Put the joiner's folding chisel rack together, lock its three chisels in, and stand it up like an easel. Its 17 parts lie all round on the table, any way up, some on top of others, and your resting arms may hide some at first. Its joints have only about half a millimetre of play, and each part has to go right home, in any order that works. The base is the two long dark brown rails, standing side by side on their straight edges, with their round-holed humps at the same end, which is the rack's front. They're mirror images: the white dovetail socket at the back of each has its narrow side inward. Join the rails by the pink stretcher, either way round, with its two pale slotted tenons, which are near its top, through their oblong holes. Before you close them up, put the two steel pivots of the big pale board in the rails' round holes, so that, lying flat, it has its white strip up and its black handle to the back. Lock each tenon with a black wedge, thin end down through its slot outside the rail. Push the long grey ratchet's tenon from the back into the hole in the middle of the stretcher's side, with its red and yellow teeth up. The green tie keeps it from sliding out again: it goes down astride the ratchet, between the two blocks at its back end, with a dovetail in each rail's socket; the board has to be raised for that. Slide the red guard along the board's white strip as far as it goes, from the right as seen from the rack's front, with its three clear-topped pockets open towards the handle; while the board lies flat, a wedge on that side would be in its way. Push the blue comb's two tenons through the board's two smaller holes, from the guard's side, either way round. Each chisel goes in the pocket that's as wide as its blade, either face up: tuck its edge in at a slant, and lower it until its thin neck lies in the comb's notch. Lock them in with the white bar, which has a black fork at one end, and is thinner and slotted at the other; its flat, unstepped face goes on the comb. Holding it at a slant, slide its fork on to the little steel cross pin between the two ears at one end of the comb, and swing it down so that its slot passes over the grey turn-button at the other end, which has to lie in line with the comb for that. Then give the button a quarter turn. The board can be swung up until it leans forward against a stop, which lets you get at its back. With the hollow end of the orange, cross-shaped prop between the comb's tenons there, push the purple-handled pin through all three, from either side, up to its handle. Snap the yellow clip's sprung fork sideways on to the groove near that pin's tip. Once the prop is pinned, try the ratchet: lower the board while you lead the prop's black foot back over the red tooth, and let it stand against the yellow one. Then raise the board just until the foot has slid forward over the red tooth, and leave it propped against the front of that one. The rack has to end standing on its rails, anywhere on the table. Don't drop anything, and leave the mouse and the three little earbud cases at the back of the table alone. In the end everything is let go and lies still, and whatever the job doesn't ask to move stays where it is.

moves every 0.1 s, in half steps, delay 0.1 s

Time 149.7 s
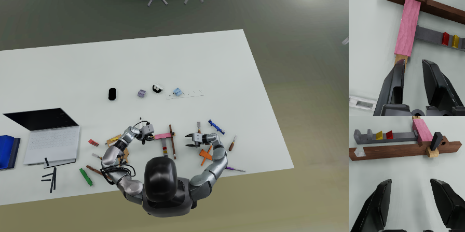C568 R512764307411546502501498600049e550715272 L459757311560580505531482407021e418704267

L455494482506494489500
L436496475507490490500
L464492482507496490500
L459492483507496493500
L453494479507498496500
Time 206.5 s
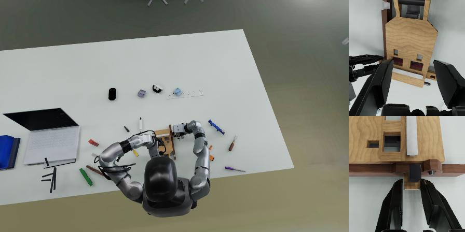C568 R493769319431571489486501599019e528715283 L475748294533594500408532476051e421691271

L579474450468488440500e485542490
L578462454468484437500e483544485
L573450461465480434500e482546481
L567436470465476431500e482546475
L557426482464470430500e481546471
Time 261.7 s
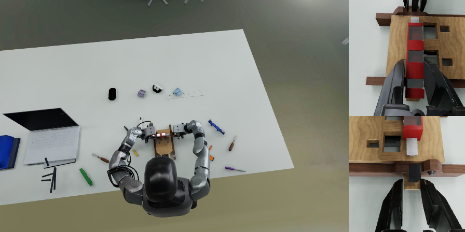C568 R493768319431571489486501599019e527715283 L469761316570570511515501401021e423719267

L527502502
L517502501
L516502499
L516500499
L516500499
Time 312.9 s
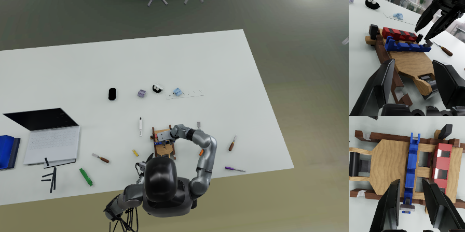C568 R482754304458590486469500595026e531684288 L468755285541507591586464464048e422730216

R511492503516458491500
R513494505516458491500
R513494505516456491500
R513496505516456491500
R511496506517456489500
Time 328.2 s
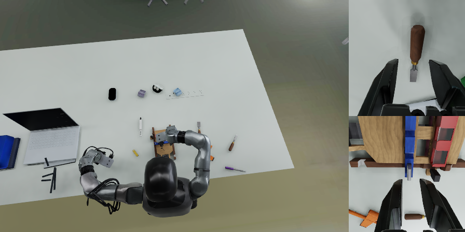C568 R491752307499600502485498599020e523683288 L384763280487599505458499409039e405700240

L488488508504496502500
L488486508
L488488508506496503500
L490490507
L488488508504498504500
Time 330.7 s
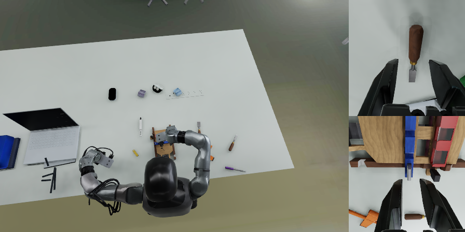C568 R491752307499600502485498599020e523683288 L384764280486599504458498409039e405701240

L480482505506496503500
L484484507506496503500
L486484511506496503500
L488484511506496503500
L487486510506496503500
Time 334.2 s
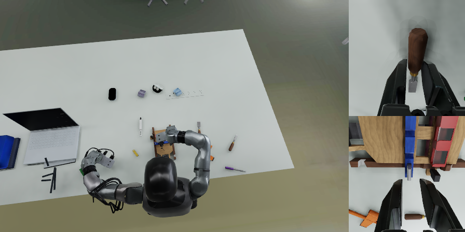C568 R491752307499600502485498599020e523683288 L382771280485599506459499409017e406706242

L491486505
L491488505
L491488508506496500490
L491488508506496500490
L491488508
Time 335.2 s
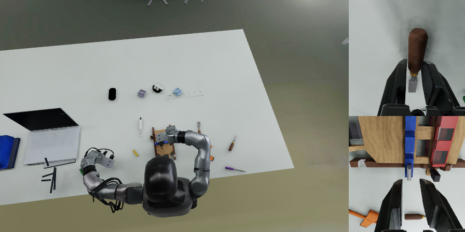C568 R491752307499600502485498599020e523683288 L382770280486599505459499409017e406706242

L491490508506496503490
L491488508506496503490
L491488508506498503490
L491488511506496500490
L490488510506496500490
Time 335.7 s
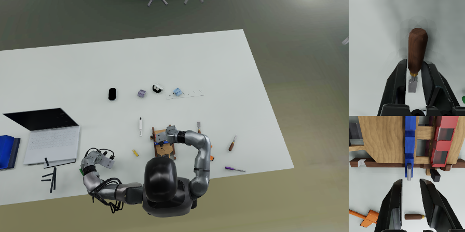C568 R491752307499600502485498599020e523683288 L382771279486599505459498409017e406706242

L490488510504496502490
L490488507503496503490
L491488508506496503490
L491490508506496503490
L490488510506496503490
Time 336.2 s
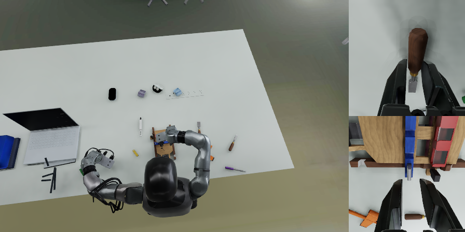C568 R491752307499600502485498599020e523683288 L382771279485599504459497409017e406706242

L491488511506496500490
L491488511506496500490
L491488508504496502490
L491490508504496502490
L493490510506496503490
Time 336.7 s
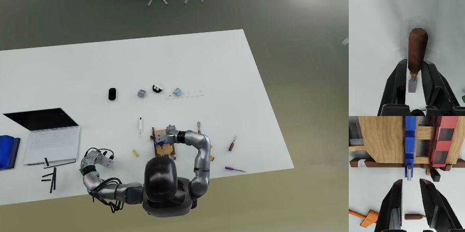C568 R491752307499600502485498599020e525683288 L382770279486599504459498409017e406705242

R504500510498496516529 L491466508506496503490
R507500519495492530529 L493440510506496503490
R506502524495486538516 L514426520509500495490
R503500527493484539500 L534426534512504489490
R502500523495484535500 L557442540513508485490
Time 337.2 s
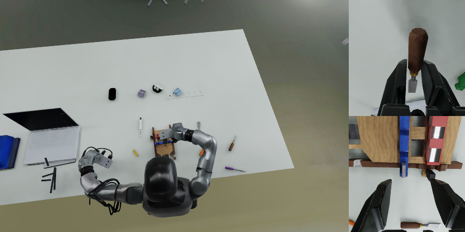C568 R493752310480598497481499598049e532685287 L384762280487599505458499409017e406701240

R504500521496486531500 L567450542515508483490
R498496518498488530500 L572456545515508483490
R499496520498490530500 L574458546515510483490
R501496521498490530500 L574462546515512483490
R504496521496490528500 L572460545515512483490
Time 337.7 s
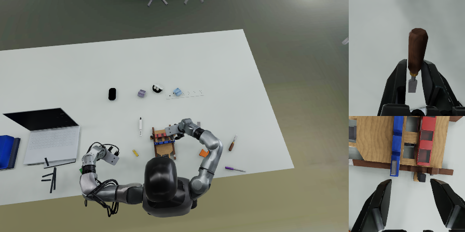C568 R494752314459591491475498597049e539690286 L400755286500599510449509414016e405697239

R505494523496490528500 L575464542513512485490
R505492523498492530500 L578468539513514485490
R504492521498492530500 L578470536512514486490
R501492516499496520500 L577470535510514488490
R498492510500498511500 L580472532510516488490
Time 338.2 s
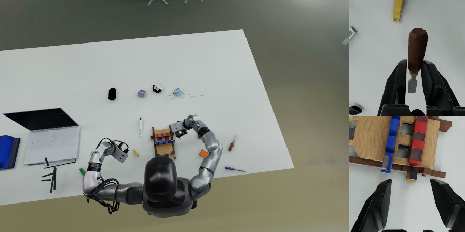C568 R495752319444582486469495595049e539696285 L418751292512598514440518422016e406699241

R499494501 L578474528509516489490
L577478524507518490490
L579478519506518492490
L580480518504520493490
L577482515504520496490
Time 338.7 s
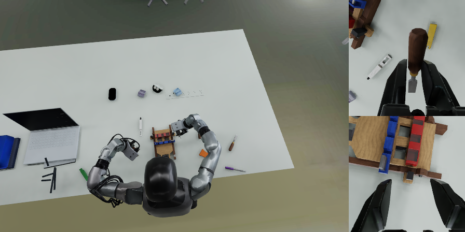C568 R495751319443581486469495595049e539697285 L437748295523597513430526434016e407705247

L575484512504522499490e513508540
L572486509506522500490e514500541
L574490502503522503490
L579494497501524504490
L571492499504524507490
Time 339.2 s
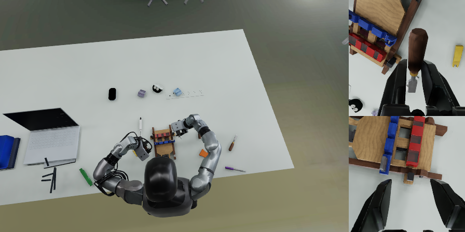C568 R495751319442580486469495595049e539697285 L455747295526596508418526450016e412708257

L568492499505524511490e534494556
L569496495504526516490e541488561
L553500495502520514490
L550508492502520517490
L547506494505522523490
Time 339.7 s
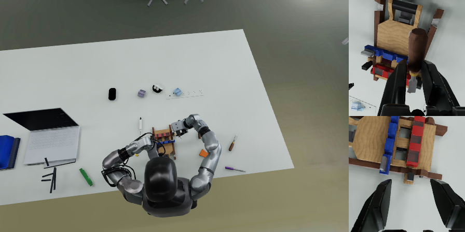C568 R495751319442580486469495595049e539698285 L469748291517598504407518468016e420708269

L540500501508516517490e541476544
L525506504508512520490e537468536
L524512499505510520490
L534514495502514517490
L517506509507506513490
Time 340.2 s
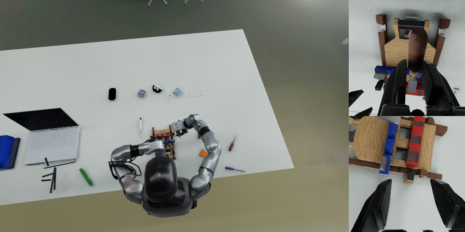C568 R495751319442580486469495595049e539698285 L479751288504600503401504484016e429706276

L508506517507502507490e517470515
L504506521508500503490e511464512
L507508519
L507510513
L508506517503498500490
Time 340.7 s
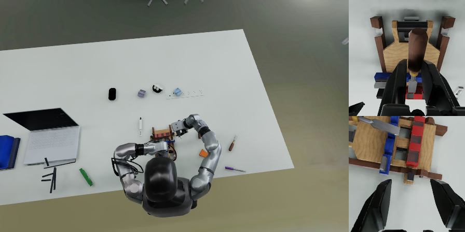C568 R495751319442580486469495595049e539698285 L479755289499600505401499487016e433703279

L509504519e514474509
L508502520e515468510
L505498514
L505496509
L508490512
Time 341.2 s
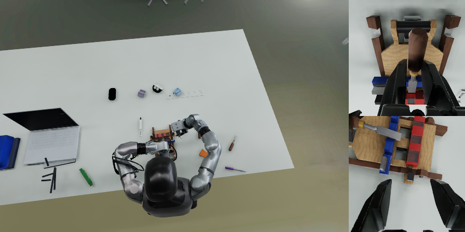C568 R495751319442580486469495595049e539698285 L479758289497600505401498487016e434701280

L508486514506500497490
L508486514506500497490
L508486514506500497490
L509486516506498497490
L509486516506498497490
L508490512
L507490510
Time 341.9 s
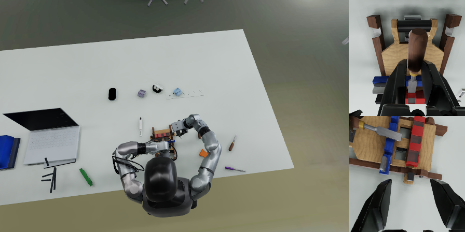C568 R495751319442580486469495595049e539698285 L479758290497600505401498488016e435701280

L507490510
L507490510
L507490510
L507490510
L507490510
L507490510
L504492507
L504492507
L504492507
L504492507
L504492507
L504494507
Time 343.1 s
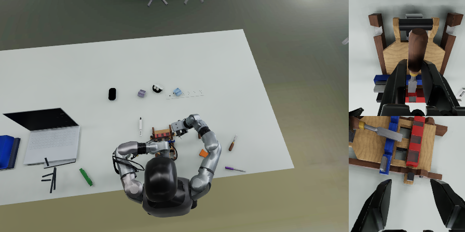C568 R495751319442580486469495595049e539698285 L480757290498600506401499487016e435701280

L503496503
hold
hold
hold
hold
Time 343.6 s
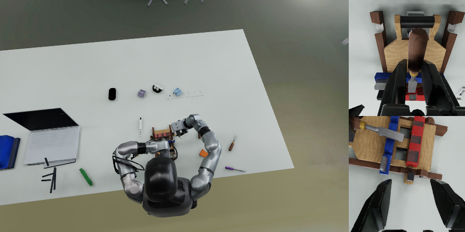C568 R495751319442580486469495595049e539698285 L480756291498600507401499487016e435701280

L498504504
L497508506499496499490
L494514508
L493514507499494499490
L493510507e499490501
L496506504e501488501
L494504500
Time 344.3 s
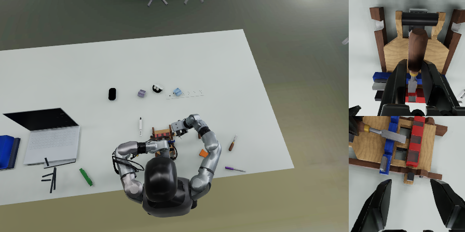C568 R495751319442580486469495595049e539698285 L480758292500600507401501485016e435701280

L494506497
L497504500
L497502500
L497502500
L497502500
L497502500
L497502500
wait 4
L497504506
L495504510503500500490
L497504508
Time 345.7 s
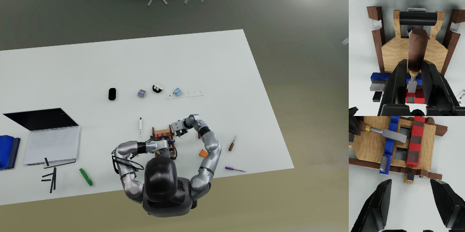C568 R495751319442580486469495595049e539698285 L479759293499600506401500483016e435700280

L498502504
hold
hold
L500502506
L498502507
L500502508
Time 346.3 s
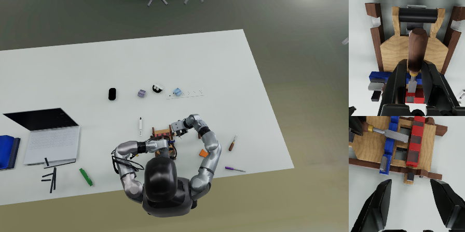C568 R495751319442580486469495595049e539698285 L479759293499600506401500483016e435700280

L498502507
L500502508
L500502506503502500490e504490502
L500502508e506490503
L500502506
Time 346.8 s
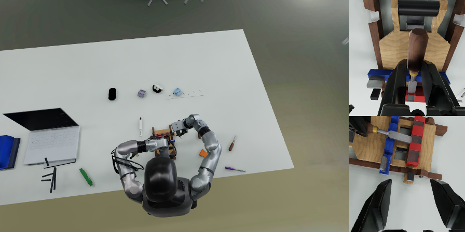C568 R495751319442580486469495595049e539698285 L478759295499600509401500484016e435699280

hold
hold
hold
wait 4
L498502504503500500490
L500502508
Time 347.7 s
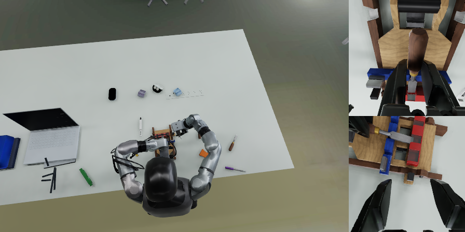C568 R495751319442580486469495595049e539698285 L478760295499600508401500484016e435699280

L498502513
L498502516504500502490
L498506513510502502490
L498510510514502503490
L497516508520500503490
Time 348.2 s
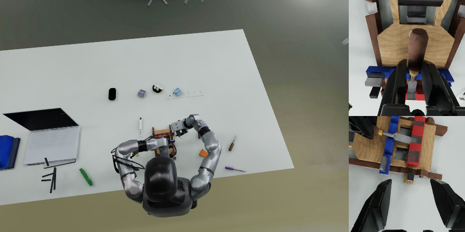C568 R495751319442580486469495595049e539698285 L478760298499599512401500484016e436699281

L498518504524500505490
L500514503518500502490
L499512501513500502490
L499514501510500502490
L499512499507502502490
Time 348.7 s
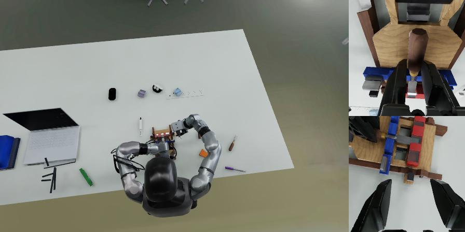C568 R495751319442580486469495595049e539698285 L478763298497597523401500484016e436700281

L499508499
L499506496
L500506497
L500506497
L500506497
L500506497
L500506497
L500504497
